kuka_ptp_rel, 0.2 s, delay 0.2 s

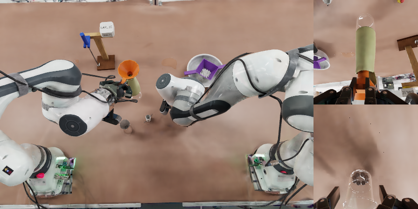R joints 54 23 7 -127 -8 124 -2, 205 -168 39, -16 -44 -88, 94 -34 0, 69. L joints -37 -29 -23 -160 58 160 88, 284 146 286, 66 -24 -71, 34 94 -1, 16. Camera -82 9 1055, 33 0 -94, -1 -100 -1

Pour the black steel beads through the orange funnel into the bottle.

R: PTP_REL {A1 -0.01, A2 0.10, A3 0.01, A4 0.17, A5 0.00, A6 -0.06, A7 -0.07}
R: GRIP(69.4)
L: PTP_REL {A1 -0.49, A2 0.11, A3 0.47, A4 0.11, A5 0.26, A6 -0.23, A7 -0.16}
L: GRIP(0.1)
